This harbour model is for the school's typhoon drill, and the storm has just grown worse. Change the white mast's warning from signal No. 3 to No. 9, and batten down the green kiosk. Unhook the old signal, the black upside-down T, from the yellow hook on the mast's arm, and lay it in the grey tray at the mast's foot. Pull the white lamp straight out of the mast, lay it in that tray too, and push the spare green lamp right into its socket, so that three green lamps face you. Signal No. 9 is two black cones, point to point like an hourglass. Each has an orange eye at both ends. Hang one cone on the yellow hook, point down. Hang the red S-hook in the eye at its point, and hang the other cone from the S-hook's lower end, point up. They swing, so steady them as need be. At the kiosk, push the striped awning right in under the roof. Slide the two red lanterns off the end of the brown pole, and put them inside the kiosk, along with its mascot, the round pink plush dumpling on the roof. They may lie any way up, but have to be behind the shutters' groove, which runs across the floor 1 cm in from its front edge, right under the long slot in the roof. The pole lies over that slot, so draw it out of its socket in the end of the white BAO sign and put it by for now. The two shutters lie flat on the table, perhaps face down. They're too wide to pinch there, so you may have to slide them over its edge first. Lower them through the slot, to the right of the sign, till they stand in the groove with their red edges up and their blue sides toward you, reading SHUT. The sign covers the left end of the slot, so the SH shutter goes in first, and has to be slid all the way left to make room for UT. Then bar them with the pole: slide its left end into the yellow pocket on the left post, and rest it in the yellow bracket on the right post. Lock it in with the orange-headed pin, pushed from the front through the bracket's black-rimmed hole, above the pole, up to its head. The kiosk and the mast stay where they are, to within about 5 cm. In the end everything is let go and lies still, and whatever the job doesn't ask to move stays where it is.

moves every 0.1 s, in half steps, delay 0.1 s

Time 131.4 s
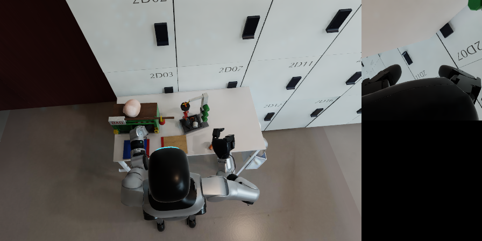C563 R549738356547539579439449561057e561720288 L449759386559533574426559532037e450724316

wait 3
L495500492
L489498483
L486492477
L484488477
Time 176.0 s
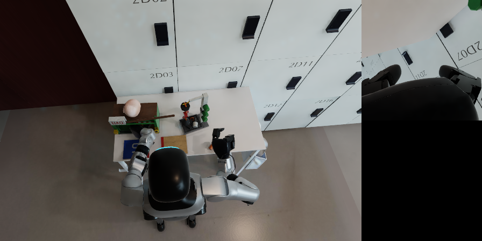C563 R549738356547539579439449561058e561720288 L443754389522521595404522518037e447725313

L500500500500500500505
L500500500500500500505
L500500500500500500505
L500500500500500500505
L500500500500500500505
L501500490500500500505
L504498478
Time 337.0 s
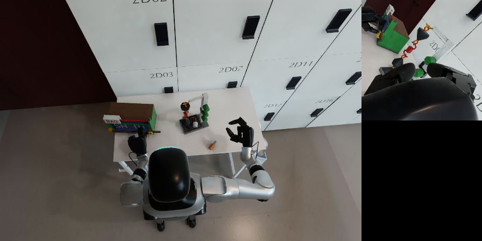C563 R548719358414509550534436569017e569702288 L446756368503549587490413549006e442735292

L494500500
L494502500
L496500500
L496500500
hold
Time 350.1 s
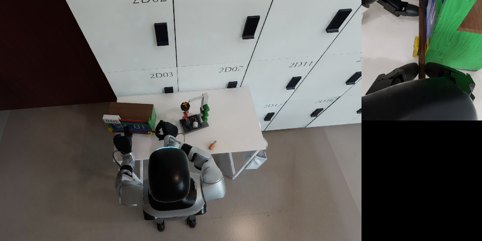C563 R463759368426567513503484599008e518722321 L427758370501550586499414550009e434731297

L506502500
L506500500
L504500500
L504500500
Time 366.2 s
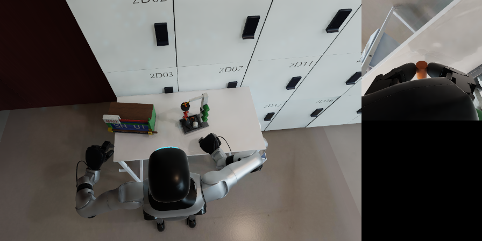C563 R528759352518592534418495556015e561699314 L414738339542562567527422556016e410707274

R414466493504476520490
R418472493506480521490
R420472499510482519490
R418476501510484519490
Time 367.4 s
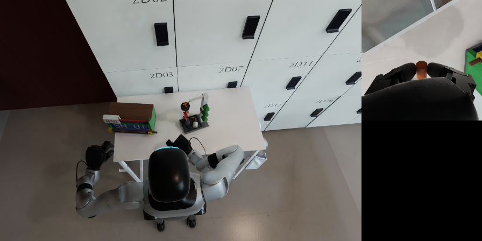C563 R485753347478588542411464529015e545711322 L414738339542562567527422556016e410707274

R422488498514490519490
R424490496514490519490
R422492500514488521490
R423494504514488523490
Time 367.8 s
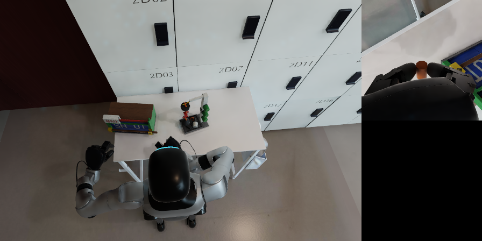C563 R471752346465583545414453520015e536717323 L414738339542562567527422556016e410707274

R429496506512490521490
R449496506507494515490
R463496515505494512490
R468496519505494512490
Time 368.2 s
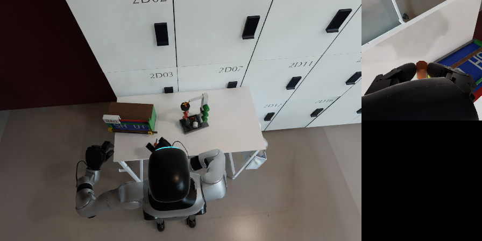C563 R462753347456577546418445513015e529721322 L414738339542562567527422556016e410707274

R468496519503494514490
R473496516503494512490
R477494514501496510490
R479494510501496508490
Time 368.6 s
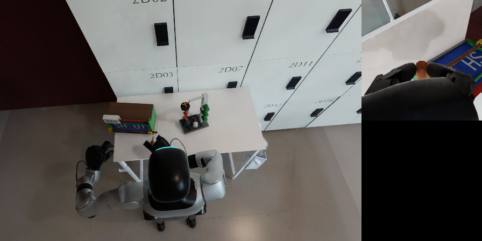C563 R458754350450574546420440509015e526722322 L414738339542562567527422556016e410707274

R481492510501496508490
R479492510501496508490
R479492512503496510490
R483490509503498508490
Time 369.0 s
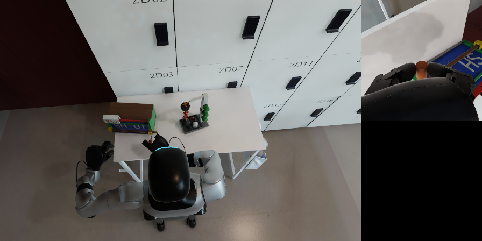C563 R455754351447572545422438508015e524722321 L414738339542562567527422556016e410707274

R489490507502498506490
R492490501
R492490501
R492488501
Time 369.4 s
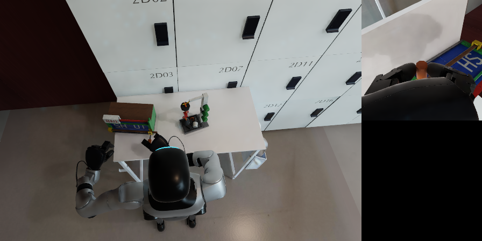C563 R455754352446572544422437507015e523722321 L414738339542562567527422556016e410707274

R492488501
R494490502
R496494500
hold
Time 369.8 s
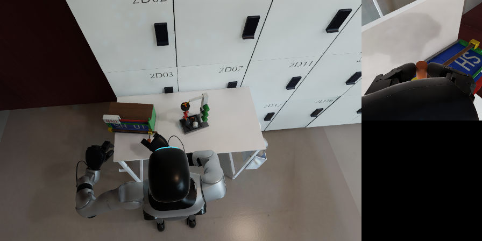C563 R454753352445571545423436507015e523722321 L414738339542562567527422556016e410707274

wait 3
R500502502
R498504504
R500506506
R501508508
R503506508
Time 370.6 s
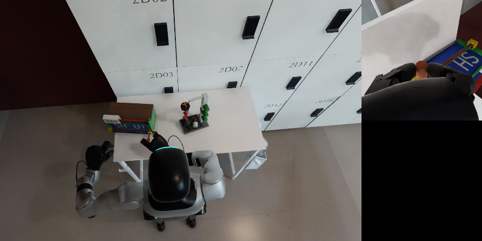C563 R453753352445570545424436507015e522722321 L414738339542562567527422556017e410707274

R502506506
R502506506
R503506508
R503504510
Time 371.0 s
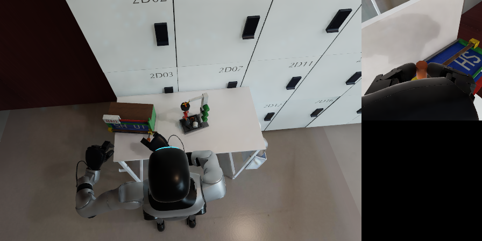C563 R454754354445570545424436507015e522722321 L414738339542562567527422556017e410707274

R501500510
R501500508
R502502504
hold
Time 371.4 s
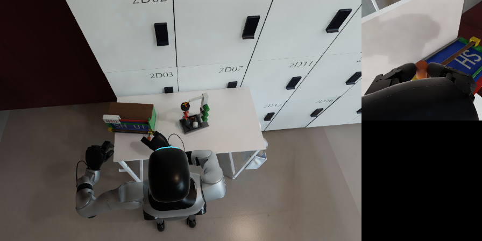C563 R454754355445570545424436507015e522722321 L414738339542562567527422556017e410707274

hold
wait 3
R503502506498500500490
R505500510496498500490
R505500516
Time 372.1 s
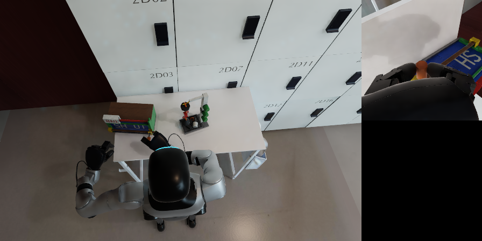C563 R453754355444570543424435506015e521721322 L414738339542562567527422556017e410707274

R504500520
R506500525
R505500518
R503500514
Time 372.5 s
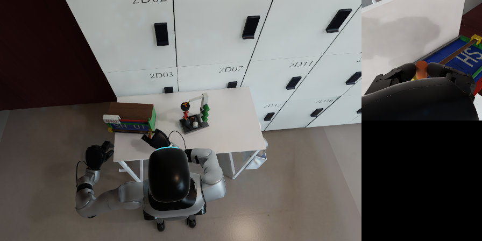C563 R454754358444571543424436506015e521721322 L414738339542562567527422556017e410707274

R503500514
R503500516
R503500514
R503500510
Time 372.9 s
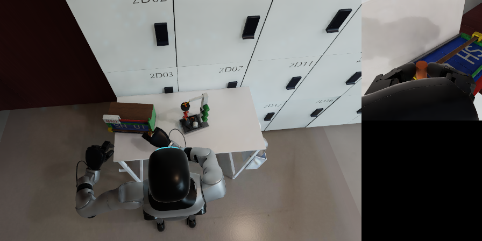C563 R454754360444571543424436506015e520720323 L414738339542562567527422556017e410707274

R504500504
R504500504
R502500504
R502500504
R504500504
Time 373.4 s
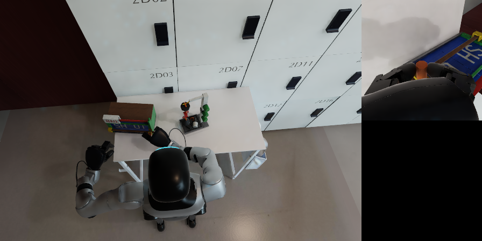C563 R454754361444571542424436506015e520720323 L414738339542562567527422556017e410707274

R502500502
R502500502
hold
R502500502500500500520
R502500502500500500520
R502500502500500500516
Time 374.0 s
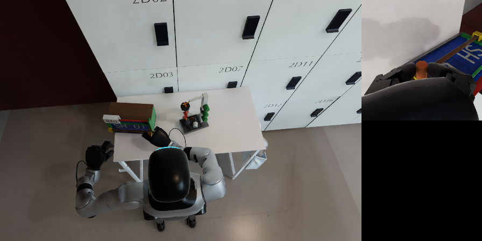C563 R455754361444571543424436507018e520720323 L414738339542562567527422556017e410707274

R498500498498498500510
R496500496498498500508
R496500496498498500506
R498500496500500500506
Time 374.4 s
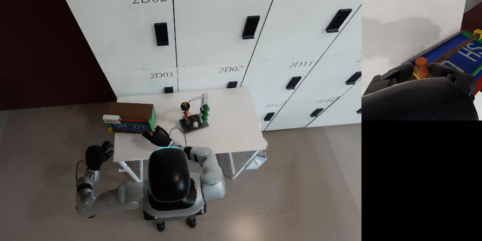C563 R455754361444571543424436507023e520720323 L414738339542562567527422556017e410707274

R498500498500500500505
R504494494500500500505
R513488491500500500505
R513480483500500500505
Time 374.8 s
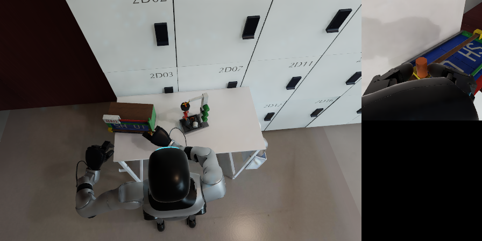C563 R456753361444571543424436508023e522719323 L414738339542562567527422556017e410707274

R514476479500498500505
R522464472500500500505
R533454467500502502505
R547450466500512506505
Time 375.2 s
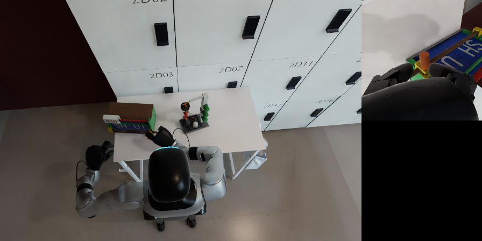C563 R461748358446572543423437510023e530718324 L414738339542562567527422556017e410707274

R555454466497518510505
R556462473497520510505
R562470483495522512505
R567476491495522514505
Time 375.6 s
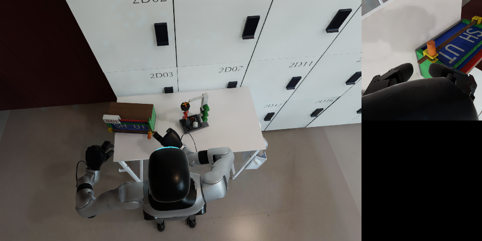C563 R472743354449572547428434521023e541716321 L414738339542562567527422556017e410707274

R571480496495522514505
R570482498495518516505
R572486502495518516505
R570490502495518516505
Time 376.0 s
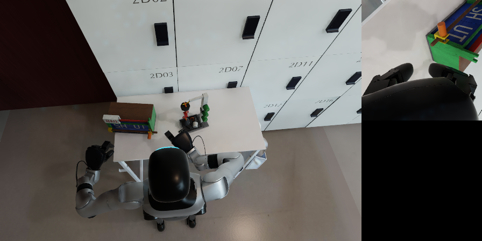C563 R487741354451571552436431534023e551715316 L414738339542562567527422556017e410707274

R570490502495518516505
R572492502493516515505
R572492504493516515505
R570494502495516518505e536482455
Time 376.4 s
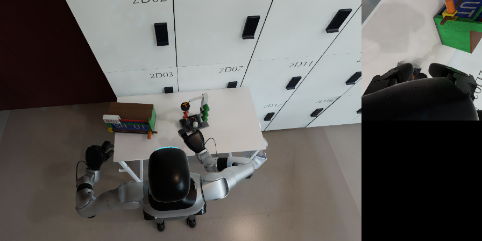C563 R501741355453569554445429544023e559712309 L414738339542562567527422556017e410707274

R574494502495516518505e534482455
R572494504497514516505
R576492508497514514505
R578494506497514514505
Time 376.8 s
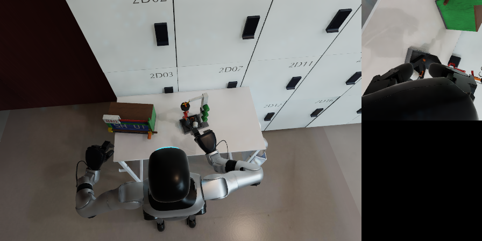C563 R514740356452567556457426551023e564707302 L414738339542562567527422556017e410707274

R578496504495516512505
R578498502495516512505
R582498503497516512505
R580498505497514512505
